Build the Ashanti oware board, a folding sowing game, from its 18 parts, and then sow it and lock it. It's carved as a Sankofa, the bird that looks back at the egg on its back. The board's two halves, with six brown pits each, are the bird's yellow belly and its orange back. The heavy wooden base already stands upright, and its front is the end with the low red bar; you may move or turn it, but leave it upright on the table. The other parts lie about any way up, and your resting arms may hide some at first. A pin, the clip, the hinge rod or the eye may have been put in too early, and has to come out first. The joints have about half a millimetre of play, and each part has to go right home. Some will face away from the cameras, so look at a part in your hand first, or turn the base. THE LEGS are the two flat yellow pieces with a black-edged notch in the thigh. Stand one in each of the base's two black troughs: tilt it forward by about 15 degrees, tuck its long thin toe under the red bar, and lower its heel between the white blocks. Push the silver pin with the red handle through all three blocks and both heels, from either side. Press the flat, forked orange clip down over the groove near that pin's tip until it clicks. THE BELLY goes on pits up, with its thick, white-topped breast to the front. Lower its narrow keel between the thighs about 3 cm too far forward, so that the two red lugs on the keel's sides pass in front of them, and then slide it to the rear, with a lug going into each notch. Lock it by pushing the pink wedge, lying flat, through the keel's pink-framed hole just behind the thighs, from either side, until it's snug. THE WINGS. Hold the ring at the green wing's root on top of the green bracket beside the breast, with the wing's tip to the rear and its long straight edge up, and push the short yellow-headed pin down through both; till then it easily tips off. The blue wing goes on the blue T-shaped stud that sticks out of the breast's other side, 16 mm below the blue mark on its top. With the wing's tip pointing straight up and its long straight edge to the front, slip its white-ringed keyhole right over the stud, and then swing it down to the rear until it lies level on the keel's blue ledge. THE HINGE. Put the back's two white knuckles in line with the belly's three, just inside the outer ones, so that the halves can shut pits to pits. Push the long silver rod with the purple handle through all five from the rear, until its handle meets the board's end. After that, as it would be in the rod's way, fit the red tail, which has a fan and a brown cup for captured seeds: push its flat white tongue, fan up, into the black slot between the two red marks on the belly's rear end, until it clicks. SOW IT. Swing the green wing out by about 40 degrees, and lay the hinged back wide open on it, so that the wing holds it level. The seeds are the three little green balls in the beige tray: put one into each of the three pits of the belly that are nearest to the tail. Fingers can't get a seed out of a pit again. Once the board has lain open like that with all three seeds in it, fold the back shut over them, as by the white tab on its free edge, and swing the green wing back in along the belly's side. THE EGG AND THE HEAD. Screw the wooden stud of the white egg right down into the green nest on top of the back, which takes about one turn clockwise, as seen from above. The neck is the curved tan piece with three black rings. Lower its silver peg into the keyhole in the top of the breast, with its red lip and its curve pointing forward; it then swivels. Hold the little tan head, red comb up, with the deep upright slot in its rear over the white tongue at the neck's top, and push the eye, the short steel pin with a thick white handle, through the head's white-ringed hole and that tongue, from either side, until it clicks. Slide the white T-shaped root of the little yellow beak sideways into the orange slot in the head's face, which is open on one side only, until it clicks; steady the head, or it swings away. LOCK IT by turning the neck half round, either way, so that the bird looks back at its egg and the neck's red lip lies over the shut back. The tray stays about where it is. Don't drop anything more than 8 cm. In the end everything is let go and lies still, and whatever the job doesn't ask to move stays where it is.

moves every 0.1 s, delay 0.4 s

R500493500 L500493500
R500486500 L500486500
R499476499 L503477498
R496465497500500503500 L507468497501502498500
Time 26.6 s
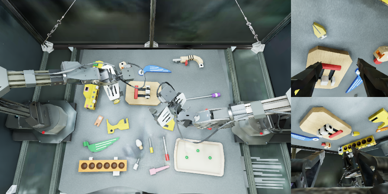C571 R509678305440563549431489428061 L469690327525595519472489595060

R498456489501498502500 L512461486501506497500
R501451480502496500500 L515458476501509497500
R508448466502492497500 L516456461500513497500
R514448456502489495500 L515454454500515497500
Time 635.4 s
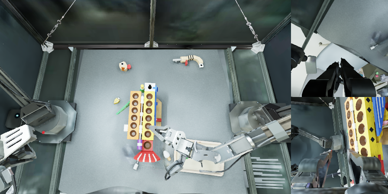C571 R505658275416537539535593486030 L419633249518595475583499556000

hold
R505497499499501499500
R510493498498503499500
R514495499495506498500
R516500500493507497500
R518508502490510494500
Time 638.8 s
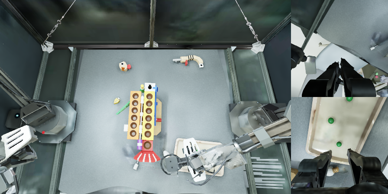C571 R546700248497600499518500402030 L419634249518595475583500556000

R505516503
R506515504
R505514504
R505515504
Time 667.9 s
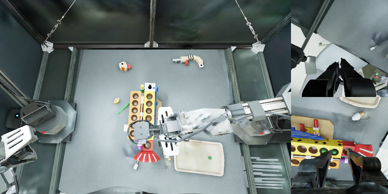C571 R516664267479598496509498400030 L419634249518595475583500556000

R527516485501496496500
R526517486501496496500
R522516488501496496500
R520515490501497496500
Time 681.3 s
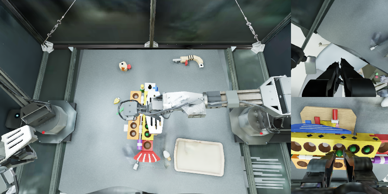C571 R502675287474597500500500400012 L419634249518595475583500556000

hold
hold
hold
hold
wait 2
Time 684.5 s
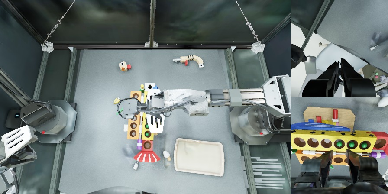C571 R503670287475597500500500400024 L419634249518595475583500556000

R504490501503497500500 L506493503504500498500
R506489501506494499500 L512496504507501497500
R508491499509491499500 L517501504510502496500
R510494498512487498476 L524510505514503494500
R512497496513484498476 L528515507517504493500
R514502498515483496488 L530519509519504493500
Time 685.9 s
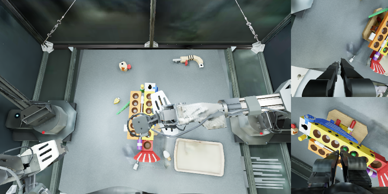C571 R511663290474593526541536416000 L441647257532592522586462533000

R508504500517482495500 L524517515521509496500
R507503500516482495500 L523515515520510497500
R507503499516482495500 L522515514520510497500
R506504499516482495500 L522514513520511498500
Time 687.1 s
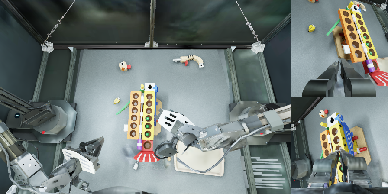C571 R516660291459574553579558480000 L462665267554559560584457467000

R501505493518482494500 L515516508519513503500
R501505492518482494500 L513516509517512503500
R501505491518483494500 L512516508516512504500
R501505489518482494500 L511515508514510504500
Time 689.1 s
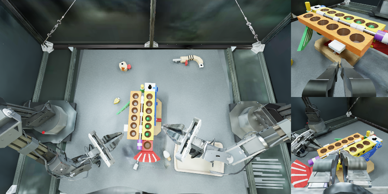C571 R515657276418537544550509586000 L476685273572538558563499422000

R499522499506496495500
R499522501506497496500
R500519502505498496500
R501517502504499496500
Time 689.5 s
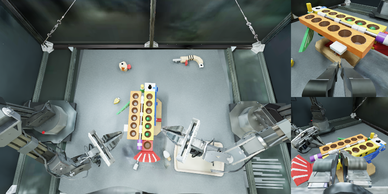C571 R514659274416536540544504590000 L476684274572537558563499422000

R502515502504500497500
R502515501504500497500
R502515501504500497500
R502510501503499497500
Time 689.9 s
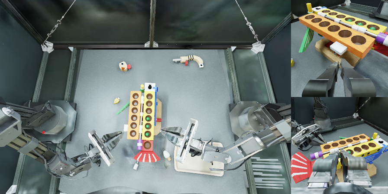C571 R513660274415536539543502590000 L476684274572537558563499422000

R502506500
R500503499
hold
hold
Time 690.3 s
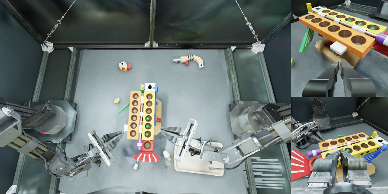C571 R514663275416537540543499590000 L476684274572537558563499422000

hold
hold
hold
R496501501 L504503503
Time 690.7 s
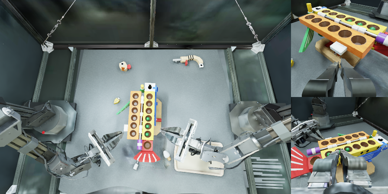C571 R514664275416537540543498590000 L476684274572537558563499422000

R492504504 L508504507
R488505507 L512507509
R485503510 L513509510
R484501507498501502500 L509505508
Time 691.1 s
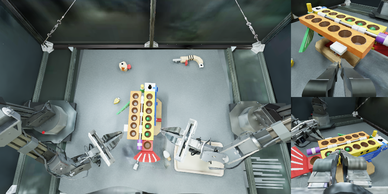C571 R513664274416538540542497591000 L476684274572537558563498422000

R486499505498501503500 L505501506501500500500
R490498504498501502500 L500493502
R494496502 L496487501
R495494501 L494479500
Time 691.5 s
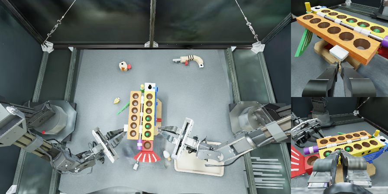C571 R510667277417538540541495591000 L480686278572537558564498423000

R496495501 L492475500
R496495501 L495473499
R498497501 L499472499
R499498501 L504473498
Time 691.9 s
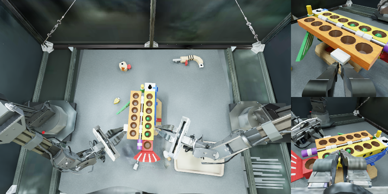C571 R508668277417538540541496591000 L480682279572537559564498423000

L508471496
L514472496
L518473496
L522477497
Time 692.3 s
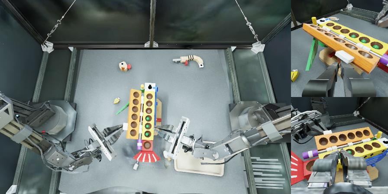C571 R508667277416538540542497591000 L478673279572537559564499423000

L524479496
L527482496
L528485496
L529492496
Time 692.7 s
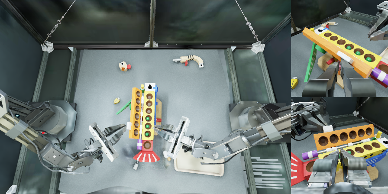C571 R508667277416538540542498591000 L483665279571537559564499423000

L531496495
L528499495
L525500495
L516500496
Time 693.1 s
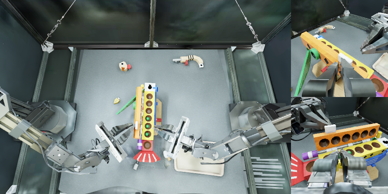C571 R508667277416538540542498591000 L493661278571538559564498424000

L510499496
L506498496
L505498496
R503505500 L500496493
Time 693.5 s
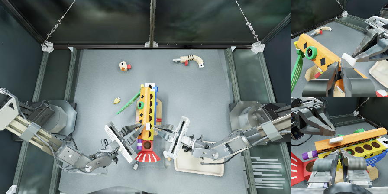C571 R508667277416538540542498591000 L499661278571538559565498424000

R506510500 L495494491
R509519500 L490493488
R511527499 L488491486
R510527498502499498500 L489491488
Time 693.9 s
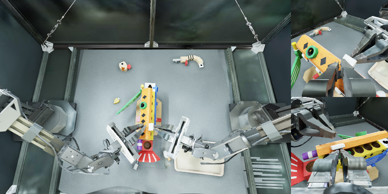C571 R508667277416537540542499591000 L499661278571538559564498423000

R507525497502499498500 L490491490
R505523497502498498500 L493493494
R504523498502498498500 L496496495
R503522498502498498500 L498496497
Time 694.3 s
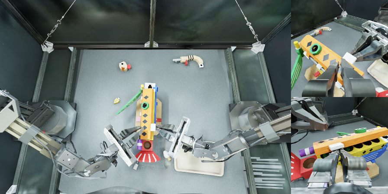C571 R510672278416537540544500590000 L496660275571537559564499423000

R502521499 L498497497
R507512497 L498497498
R512506496 L498497498
R515502494 L499498498
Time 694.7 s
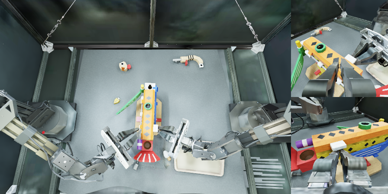C571 R510679277416537540543500590000 L495659274571537559564499423000

R512501495
R510500496
R510500497
R511499496
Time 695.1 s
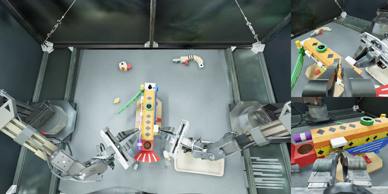C571 R511680277416537540543500590000 L495658273572537559564498423000

R512499495
R512499495
R510501497
R507502497
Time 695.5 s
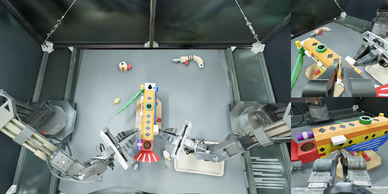C571 R514679275416537540543500590000 L495658273572537559564498423000

R505503499
R505503499
R505503499
R505502499
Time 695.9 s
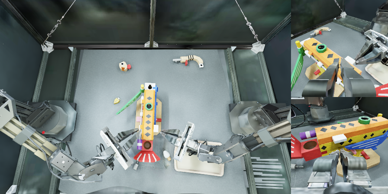C571 R515679274416537540543500590000 L495658273572537559564498423000

R504502499
R502501499
hold
hold
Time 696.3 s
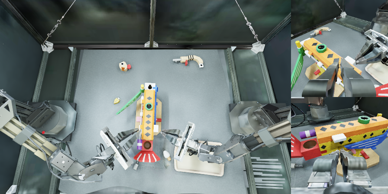C571 R516679274416537540543499590000 L495658273572537559564498423000

hold
L496495499
L492490497
L484488504
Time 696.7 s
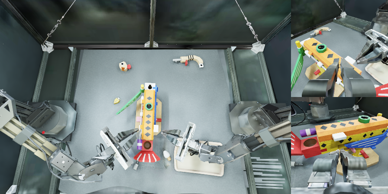C571 R517679274416538540542498591000 L495658273572537559564498423000

L478490512499500502500
L475498523499500503500
L475505531498500503500
L481508528499500503500
L483513530499499503500
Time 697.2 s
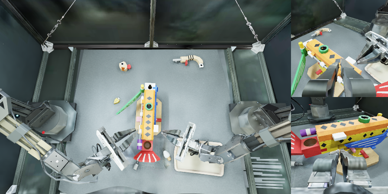C571 R517679274416538540542498591000 L490654274572538558564498423000

L482517532499499504500
L482520534499499504500
L482522534499499503500
L482526533499499503500
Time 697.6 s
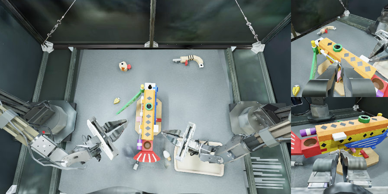C571 R517679274416538540542498591000 L483655283571541557563498422000

L484525529499499503500
L485527528499499503500
L485529528499499504500
L488524522499499503500
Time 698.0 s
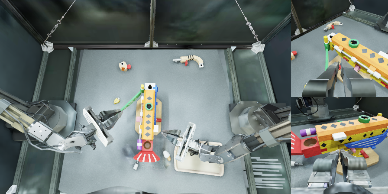C571 R517679274416538540542498591000 L476661293570544556563498423000

L490523518499499503500
L492523515499500503500
L493522515500500504500
L495516511500499503500
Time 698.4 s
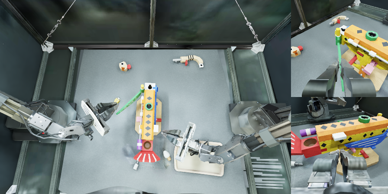C571 R517679274416538540542498591000 L471669302569547555564497423000

L496515508500499503500
L497517507500499504500
L497517508500499504500
L497516508500499503500
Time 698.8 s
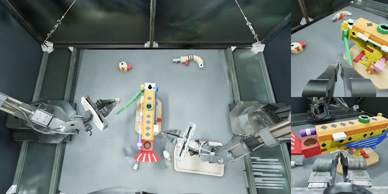C571 R517679274416538540542498591000 L469674306569549554563497422000

L497514507500499503500
L497515506500499504500
L497514506500499504500
L497515506500499504500
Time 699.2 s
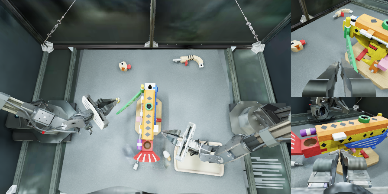C571 R517679274416538540542498591000 L469677307568550553563497422000

L497513506500499503500
L497511504500498503500
L497509503500498503500
L497508503
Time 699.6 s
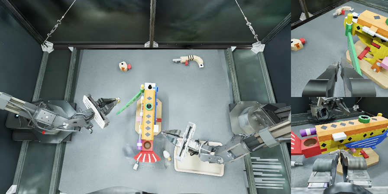C571 R517679274416538540542498591000 L469679308568551553562497422000

L498507503
L498507503
L498505502
L498503502
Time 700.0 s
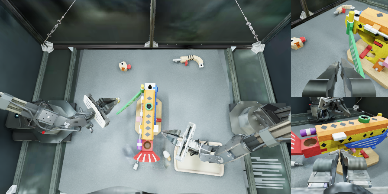C571 R517679274416538540542498591000 L469680309567552553563497422000

L499502501
L499501501
hold
hold
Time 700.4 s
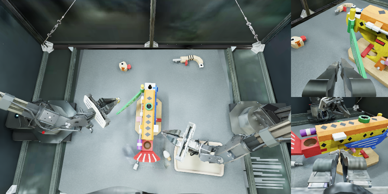C571 R517679274416538540542498591000 L469681309566553553563499423000

hold
L503503504
L507506507
L510509509
L513508509
L515505503
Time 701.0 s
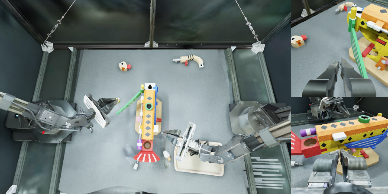C571 R517679274416538540542498591000 L469682309566553554564499423000

L515503499
L515500490
L515497486
L517496481
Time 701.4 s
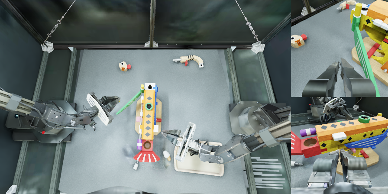C571 R517679274416538540542498591000 L471686313564554554565500424000

L519496478
L521496478
L522496479
L523496480
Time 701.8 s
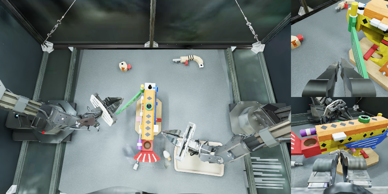C571 R517679274416538540542498591000 L475686310564554555565499424000

L524495481
L525495483
L524495485
L521495488
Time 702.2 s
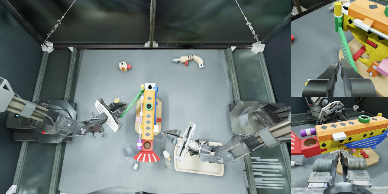C571 R517679274416538540542498591000 L481687305564554555565499424000

L519495490
L518495491
L517495492500502498500
L513495493500502498500
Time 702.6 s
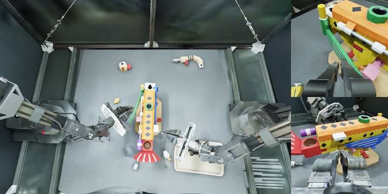C571 R517679274416538540542498591000 L488687301564554555565500424000

L508495495
L503492494
L500490492
L496487489
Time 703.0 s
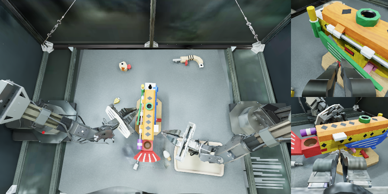C571 R517679274416538540542498591000 L492687300565553555565500424000

L494484486
L492484486
L491485487
L494489492
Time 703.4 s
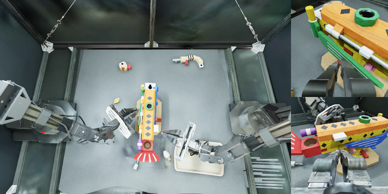C571 R517679274416538540542498591000 L491686299564553555565500424000

L497493494
L500494496
L500495497
L500495496
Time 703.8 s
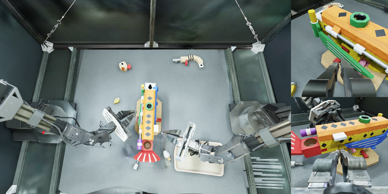C571 R517679274416538540542498591000 L489683295565553555565499424000

L500495496
L501495497
L500497498
hold
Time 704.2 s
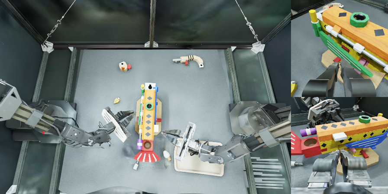C571 R517679274416538540542498591000 L488682295565553555565499424000

hold
hold
hold
R500494500501501501540
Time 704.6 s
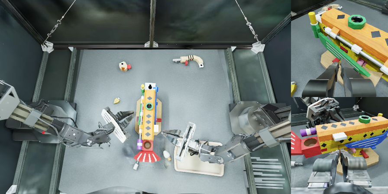C571 R517679274416538540542498591000 L488681295566553554564499423000

R499489497501501502540
R498477494501501504533
R497469493501501505514
R498457491500502507500
R499450490500503507500
R502441489499504508500
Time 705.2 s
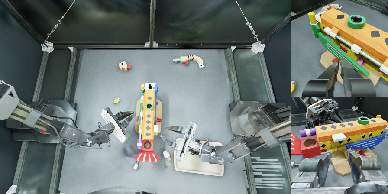C571 R517677274416536541543497590040 L488681295566553554564499423000

R505437490497504509500
R510434493495505509500
R513434494494506508500
R517434496492507507500
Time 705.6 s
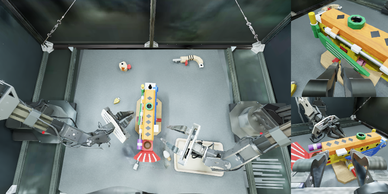C571 R517661271415529544545497589043 L488681295566552554564499423000

R520436497490507506500
R524439501488507504500
R528441502486507503500
R532445502482508500500
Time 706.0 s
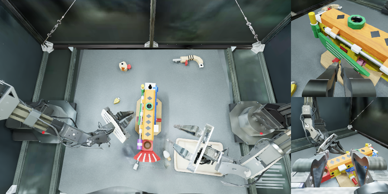C571 R522639269416524548551506586043 L488681295566553554564499423000

R535449501480507498500
R533460497479506494500
R530470494478505492500
R521488483480503488500
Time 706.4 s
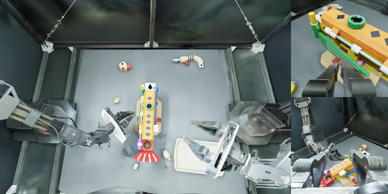C571 R532619270420530552558520579043 L488681295566553554564499423000

R514500475482502486500
R501514469487502486500
R493523466491501487500
R488527467494501488500
